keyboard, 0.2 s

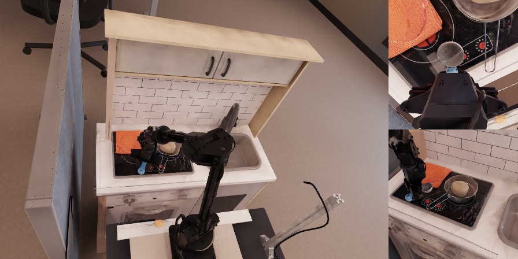R 33 723 470, 1 100 -2, 96 -2 -28, 20. Camera 764, 20 72 66, 96 -27 0

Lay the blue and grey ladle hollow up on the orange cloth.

> x20
